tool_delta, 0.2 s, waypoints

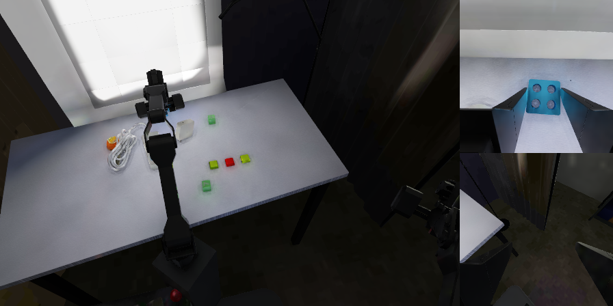R 475 590 306, 43 65 62, 82 -1 -57, 86. L -292 814 892, -20 81 55, 94 -1 35, 41. Camera 864, 0 78 63, 100 0 0

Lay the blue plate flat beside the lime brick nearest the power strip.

R500499500500500500500 L491521455500501500493
